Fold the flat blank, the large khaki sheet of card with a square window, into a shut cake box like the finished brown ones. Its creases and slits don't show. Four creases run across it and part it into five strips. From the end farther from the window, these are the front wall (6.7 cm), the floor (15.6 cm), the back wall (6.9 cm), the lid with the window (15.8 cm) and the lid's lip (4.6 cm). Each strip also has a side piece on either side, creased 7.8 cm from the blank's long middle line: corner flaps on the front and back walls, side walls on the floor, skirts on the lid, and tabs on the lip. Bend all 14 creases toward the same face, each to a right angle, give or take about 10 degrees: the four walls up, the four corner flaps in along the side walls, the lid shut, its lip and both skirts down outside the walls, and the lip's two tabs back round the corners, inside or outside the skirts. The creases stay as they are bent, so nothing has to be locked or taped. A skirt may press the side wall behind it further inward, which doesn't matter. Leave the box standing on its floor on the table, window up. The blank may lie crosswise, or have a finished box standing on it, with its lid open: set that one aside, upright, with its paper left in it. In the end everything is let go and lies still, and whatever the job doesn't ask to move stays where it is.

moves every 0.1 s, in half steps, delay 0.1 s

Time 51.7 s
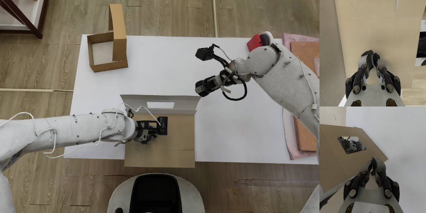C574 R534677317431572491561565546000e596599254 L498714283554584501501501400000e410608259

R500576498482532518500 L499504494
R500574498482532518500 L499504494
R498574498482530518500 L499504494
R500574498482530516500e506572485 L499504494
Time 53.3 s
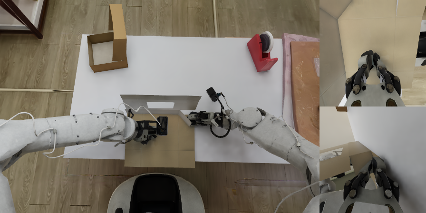C574 R529712299413547517546588491000e609625240 L498714283554584501501501400000e410608259

R460492471 L499504494
R471494477 L499504494
R487496490 L499504494
R496498499 L499504494
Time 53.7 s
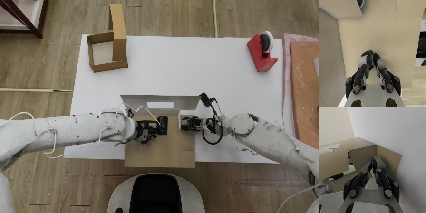C574 R522711294413546517545589491000e610625239 L498714283554584501501501400000e410608259

R516500502 L499504494
R532500502 L499504494
R523498473499510494500 L499504494
R503498445497518490500 L499504494
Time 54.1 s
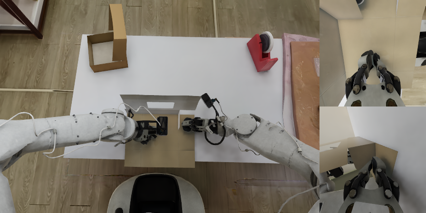C574 R527711294415548520547588490000e613624236 L498714283554584501501501400000e410608259

R489494425495518495500e545494440 L499504494
R489492429495518495500e541500439 L499504494
R489492427495520495500 L499502494
R488492431495520495500 L499504494
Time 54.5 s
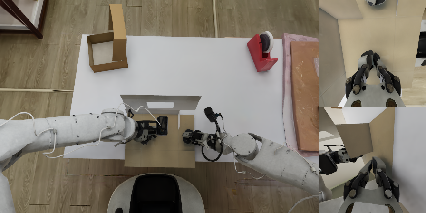C574 R525711281420553529550585481000e619622227 L498714283554584501501501400000e410608259

R489496427493520495500 L499504494
R489496423493520493500 L499504494
R489496425495518493500 L499504494
R489496425495518495500 L499504494
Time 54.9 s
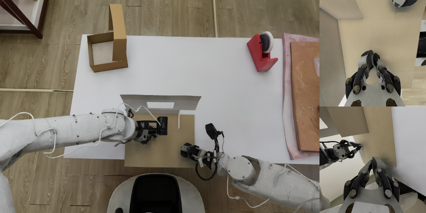C574 R523710266430559540551581470000e624622218 L498714283554584501501501400000e410608259

R491498425493520493500 L499504494
R489498425493518493500e506516469 L499504494
R487496425495518495500e503522473 L499502494
R489498423493522493500 L499502494
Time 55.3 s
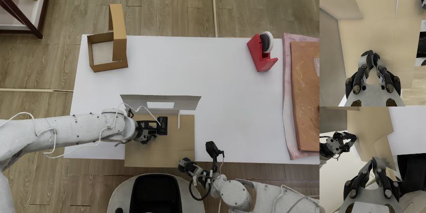C574 R522710254438563547551577462000e625623214 L498714283554584501501501400000e410608259

R489498423493518493500 L499504494
R478516452496508499500 L499504494
R475532481 L499504494
R477536497 L499504494
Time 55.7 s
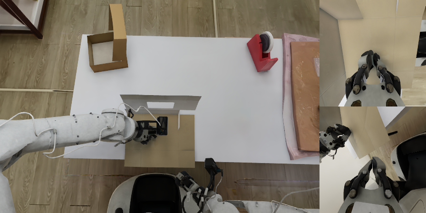C574 R519713243446566551549575455000e623630214 L498714283554584501501501400000e410608259

R488520499 L499504494
R490516501 L499502494
R490518503 L499502494
R488518503 L499504494
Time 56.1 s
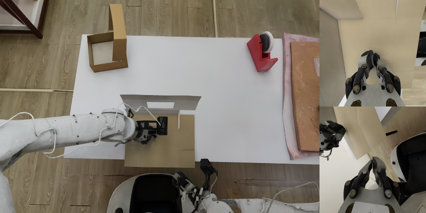C574 R516716243446567551549575455000e620634217 L498714283554584501501501400000e410608259

R492514503e494516499 L499504494
R492510503e495514495 L499504494
R494510501 L499504494
R492510501 L499502494
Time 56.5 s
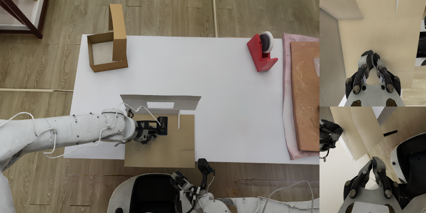C574 R515719243446567551549575455000e618637218 L498714283554584501501501400000e410608259

R492512501 L499502494
R494508503 L499504494
L499504494
L499504494
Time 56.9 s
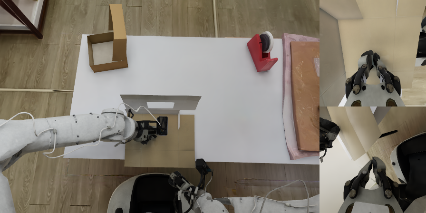C574 R514721243446567551549575455000e617638219 L498714283554584501501501400000e410608259

L499504494
L499502494
L499502494
L499504494
L499504494
L499502494
R500500520 L499502494
R501502540 L499500494
R502476534 L499500494
R501452512 L499502494
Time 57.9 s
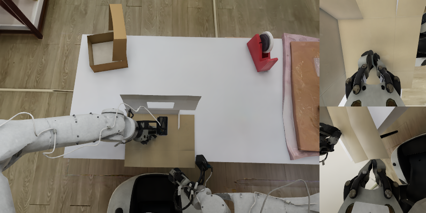C574 R514721248446567551549574454000e617637219 L498714283553584501501501400000e410608259

R499440508 L499502494
R498440518 L497502494
R488456536 L499502494
R478470547e493506511 L499502494
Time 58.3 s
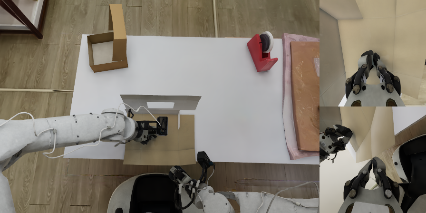C574 R513711250446567551549574454000e619633219 L498714282553584501501501400000e410608259

R480476553e493506511 L500502496
R490476554 L500502496
R500486548 L498502496
R505490544 L498502496
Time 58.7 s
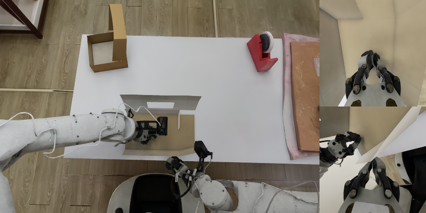C574 R510706261445567551549575454000e619633221 L498714282553584501501501400000e410608259

R505496524 L500502496
R503498512 L500502496
R525510489500494498500 L498502496
R547520474500490498500 L498502496
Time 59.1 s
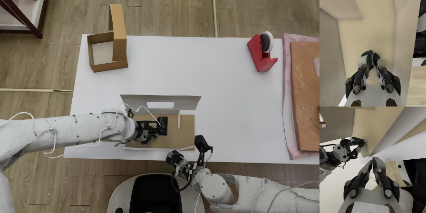C574 R511706263445566550549575455000e619632221 L498714282553584501501501400000e410608259

R568530480500490498500 L500502496
R573532489500488498500 L499502494
R576534497500488498500 L498502496
R552522500500494498500 L500502496
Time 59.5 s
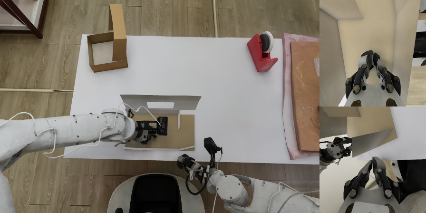C574 R524711259439566544553575460000e625625213 L498714282553584501501501400000e410608259

R531508524 L500502496
R516494546 L498502496
R514490565e497506504 L498502496
R508488567e495510509 L500502496
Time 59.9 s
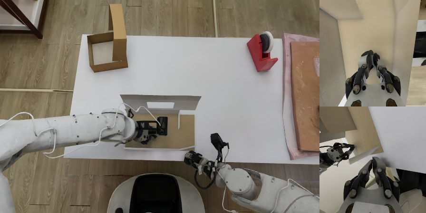C574 R529712266440567543554574461000e626623212 L498714282554584501501501400000e410608259

R504494564 L500502496
R502496564 L498502496
R492498563 L498502496
R483500562 L500502496
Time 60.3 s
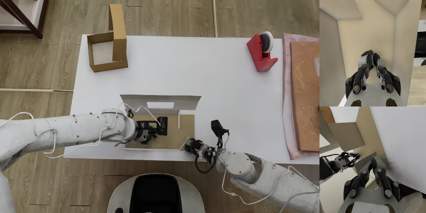C574 R529711277440567544554574460000e624625215 L498714282554584501500501400000e410608259

R477502543 L500502496
R475502527 L498502496
R485502512 L498502496
R497500504 L500502496
